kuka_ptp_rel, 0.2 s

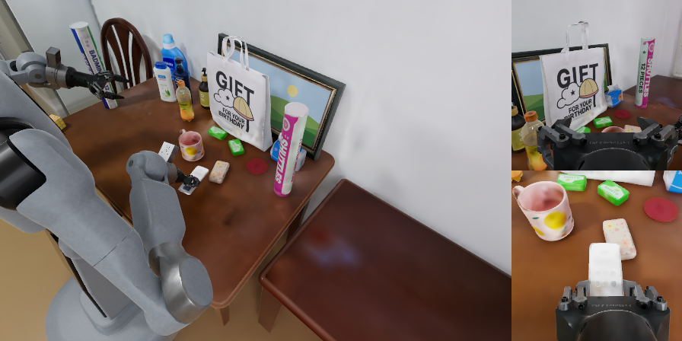R joints -53 39 -26 131 85 -36 64, 364 -125 70, 55 15 -82, 28 -96 1, 53. L joints 122 -39 -71 -128 -52 12 35, 386 213 298, 67 -70 -26, -72 -69 0, 101. Camera 13 -689 867, 52 40 -75, 65 -76 4

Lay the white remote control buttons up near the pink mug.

R: PTP_REL {A1 4.04, A2 2.03, A3 -8.54, A4 -2.01, A5 -3.59, A6 1.61, A7 -1.73}
R: GRIP(12.1)
